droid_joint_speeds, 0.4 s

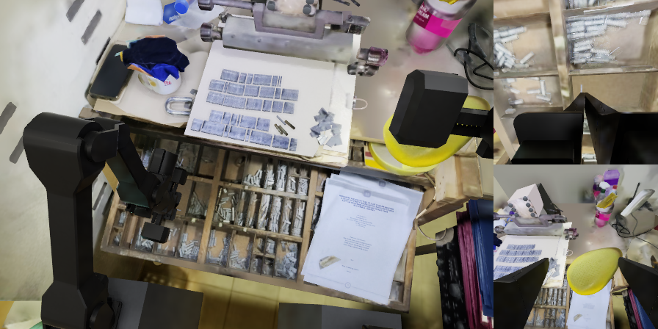R joints 0 61 84 -61 0 1, 283 -233 343, 80 -1 -60, -2 -100 -1, 86. L joints -7 136 37 17 -1 -88, 267 200 -201, 15 0 -99, 98 -14 15, 0. Camera 60 -24 614, 40 5 -92, 12 -99 0

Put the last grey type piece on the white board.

[0.00, 0.00, 0.00, 0.00, 0.00, 0.00, 0.00, -0.01, 0.09, 0.09, -0.06, 0.00, -0.09, 0.83]
